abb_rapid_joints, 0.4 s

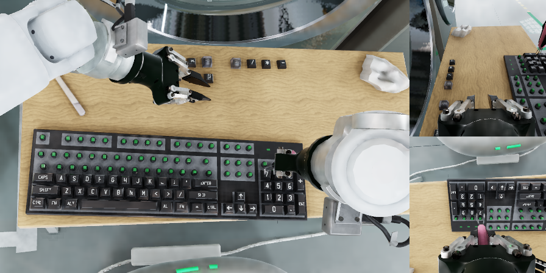R joints 74 56 -94 133 5 -6 -64, 334 -94 485, 27 -2 -96, 7 100 0, 14. L joints 138 45 -83 -91 -70 -1 42, 475 8 433, -2 -79 -62, -100 2 0, 23. Camera 149 196 1235, 29 -21 -94, -8 -98 19
T_ROB_R: MoveAbsJ [73.5,56.3,-94.1,132.9,5.1,-5.7,-63.9], vmax, fine, tool0;
T_ROB_R: g_MoveTo 13.9;
T_ROB_L: MoveAbsJ [138.4,45.3,-83.3,-90.6,-69.8,-1.0,41.7], vmax, fine, tool0;
T_ROB_L: g_MoveTo 23.3;

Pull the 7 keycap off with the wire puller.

T_ROB_R: MoveAbsJ [73.5,56.3,-94.2,132.9,5.0,-5.8,-63.8], vmax, fine, tool0;
T_ROB_R: g_MoveTo 0.0;
T_ROB_L: MoveAbsJ [134.1,33.6,-79.1,-111.6,-63.9,2.6,34.4], vmax, fine, tool0;
T_ROB_L: g_MoveTo 22.8;
